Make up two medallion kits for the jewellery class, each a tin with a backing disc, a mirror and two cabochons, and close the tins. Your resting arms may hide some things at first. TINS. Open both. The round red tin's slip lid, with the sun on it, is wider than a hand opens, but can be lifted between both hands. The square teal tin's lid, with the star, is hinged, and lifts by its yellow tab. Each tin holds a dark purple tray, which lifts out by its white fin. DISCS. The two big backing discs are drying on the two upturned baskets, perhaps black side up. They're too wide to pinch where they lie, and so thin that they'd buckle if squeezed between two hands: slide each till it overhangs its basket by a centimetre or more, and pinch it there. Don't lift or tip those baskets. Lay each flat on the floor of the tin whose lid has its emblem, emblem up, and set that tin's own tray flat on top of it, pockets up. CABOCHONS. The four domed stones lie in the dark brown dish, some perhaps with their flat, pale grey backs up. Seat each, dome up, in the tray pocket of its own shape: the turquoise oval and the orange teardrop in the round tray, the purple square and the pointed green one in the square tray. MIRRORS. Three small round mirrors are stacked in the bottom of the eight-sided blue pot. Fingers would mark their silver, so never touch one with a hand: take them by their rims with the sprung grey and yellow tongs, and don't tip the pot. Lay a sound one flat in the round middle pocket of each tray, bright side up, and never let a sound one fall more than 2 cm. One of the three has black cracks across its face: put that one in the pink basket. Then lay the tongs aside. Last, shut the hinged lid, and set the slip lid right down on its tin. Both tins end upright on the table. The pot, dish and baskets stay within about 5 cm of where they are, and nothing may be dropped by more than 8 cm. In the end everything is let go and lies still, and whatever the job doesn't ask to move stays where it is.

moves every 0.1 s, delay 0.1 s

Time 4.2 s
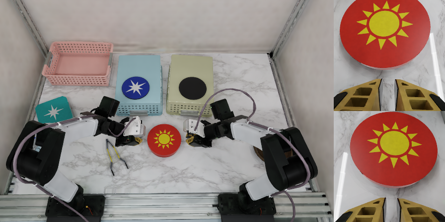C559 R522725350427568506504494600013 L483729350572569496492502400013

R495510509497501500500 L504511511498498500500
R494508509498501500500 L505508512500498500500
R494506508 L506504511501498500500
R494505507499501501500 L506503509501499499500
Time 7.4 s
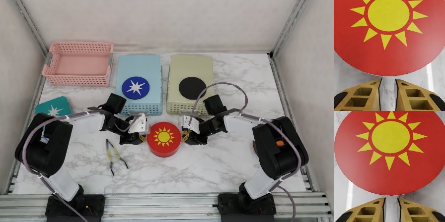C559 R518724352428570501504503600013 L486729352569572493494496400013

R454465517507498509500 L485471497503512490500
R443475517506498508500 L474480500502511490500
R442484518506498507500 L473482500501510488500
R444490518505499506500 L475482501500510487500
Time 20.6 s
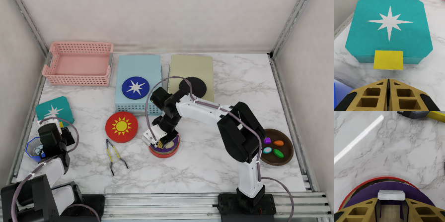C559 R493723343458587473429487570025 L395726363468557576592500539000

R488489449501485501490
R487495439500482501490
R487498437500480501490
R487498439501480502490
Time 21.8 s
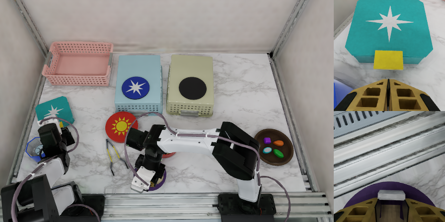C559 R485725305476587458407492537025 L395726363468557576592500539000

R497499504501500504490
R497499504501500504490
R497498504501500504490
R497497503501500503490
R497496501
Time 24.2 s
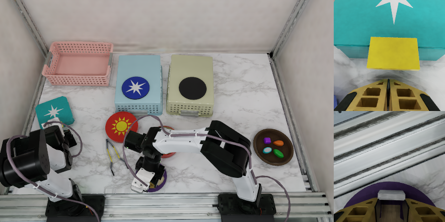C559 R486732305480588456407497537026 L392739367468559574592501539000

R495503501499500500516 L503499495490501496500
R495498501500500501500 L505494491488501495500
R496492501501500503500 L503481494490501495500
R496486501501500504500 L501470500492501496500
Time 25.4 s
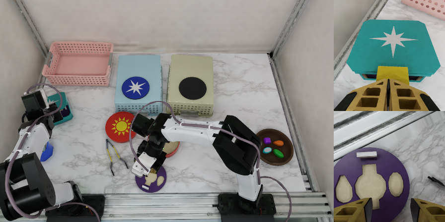C559 R484725321467589468413485547042 L386711379471570565592501540000

R503490568515517500495 L486474536496502496500
R506490568514518500495 L486477537496502496500
R511491568514519499495 L486482537497502497500
R514491569513519499500 L486485537497501497500
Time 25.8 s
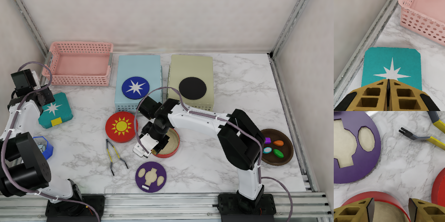C559 R486721339462591484422477558037 L380703391472572563592500540000

R517490569514520498500 L487490533497501497500
R518489570514520498500 L487492532497501497500
R522490568513520498500 L489495527497501497500
R525490568513520498500 L491498524497501497500
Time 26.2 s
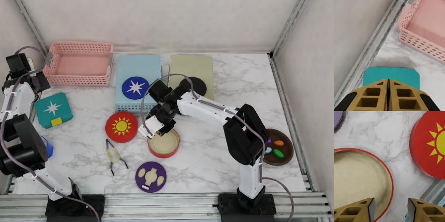C559 R491717358461592501432470567036 L374701402473574561592500540000

R530491567513521497495 L493499521498502497500
R532490567513521497495 L494499519
R535489566513522496500 L497498513
R537489565513522496500 L500496508
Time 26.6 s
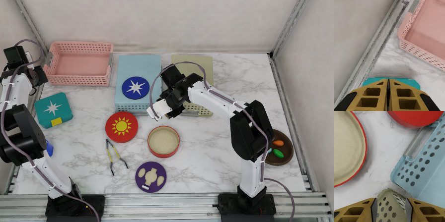C559 R501713376463591518445463575031 L371702408474576559592500540000

R541488563513522496500 L502495505
R544488562512522496500 L502495505
R547487560513523496500 L501494506
R549485559513523496500 L501494506
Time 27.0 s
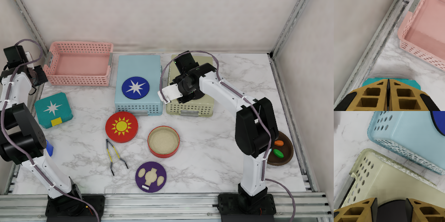C559 R513708393470589534459456580031 L371702408475577559592500540000

R547489553512521497500 L501495506
R543492549512520497500 L501499503
R528500535508514498500 L501501501
R514505523506510498500
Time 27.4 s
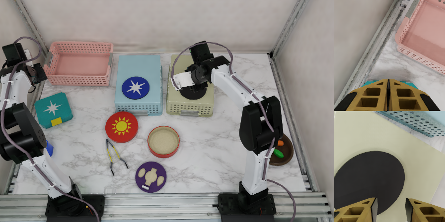C559 R527704405478586546472450582031 L371700410476576560592499539000

R505506517504506499500
R501505514504505499500
R501506513503505499500
R501506513503505499500
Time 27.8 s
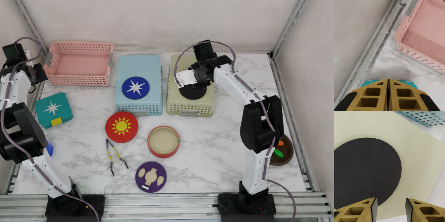C559 R529704407480585548474448581031 L372701410476577560592498538000

R502506512503505499500
R502506512503505499500
R501505510502505499500
R501502507502503499500
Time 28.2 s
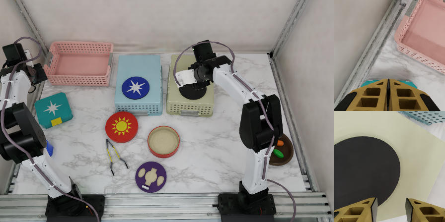C559 R530705409481585549475448582031 L372701410476577560592498538000

R500499504
R499496503
R498496501
R498497500
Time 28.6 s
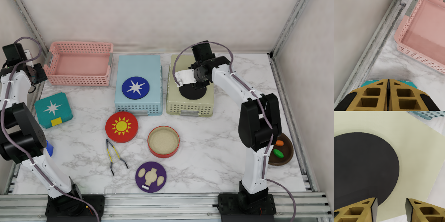C559 R530706410483585550477447582031 L372701410476577560592498538000

R498497500
R498497500
R499498500
hold
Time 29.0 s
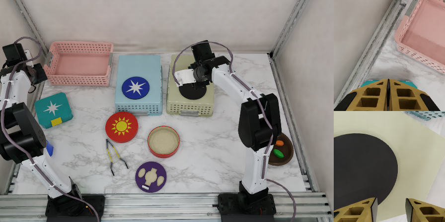C559 R530706410483584551477446581031 L372701410476577560592498538000

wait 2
L503497494498513514514
L507493488496527527509
L512495478495532533514
L514487472497533534506
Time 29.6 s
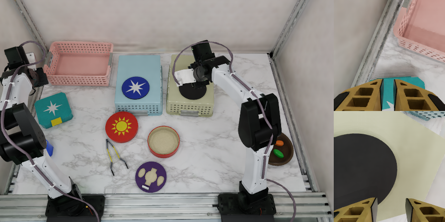C559 R530706411483584551477446581031 L373704407477578558596510525011

L513480474500531535514
L514480475501531535510
L515487474500530535514
L515493473498529535509
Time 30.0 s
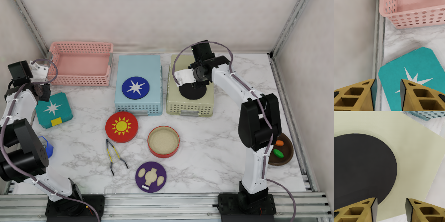C559 R530706411483584551477446581031 L379705396476575562593537492027

L515496472498528536514
L514497472498527536509
L514499471498526537506
L513500472499526537500
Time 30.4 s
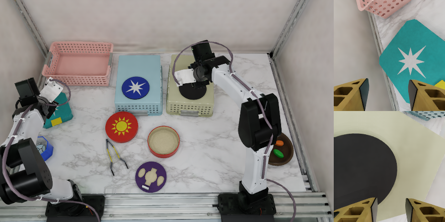C559 R530706411483584551477446581031 L385709384473572564572559463042

L512501472500524536500
L512502473500523536500
L509502479504518531500
L507503485507513526500
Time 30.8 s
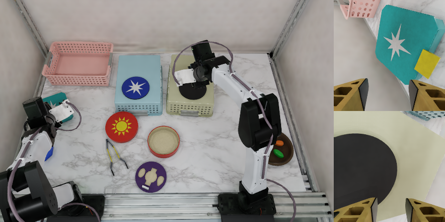C559 R530706411483584551477446581031 L390714373470567567539573445043

L503512492508506516500
L501518497507502509500
L501520497504500504500
L501522494500499501500
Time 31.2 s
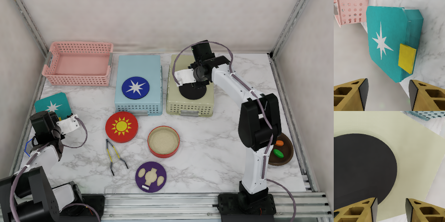C559 R530706411483584551477446581031 L392723369468564570525577441043

L501511495
L500503497503499502500
L500500498503499502500
L500500497503499502500
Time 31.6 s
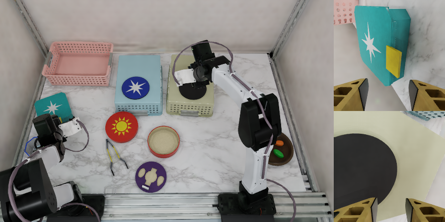C559 R530706411483584551477446581031 L392726368468565569525576440043

L501501497
L501502496
L500501497
hold
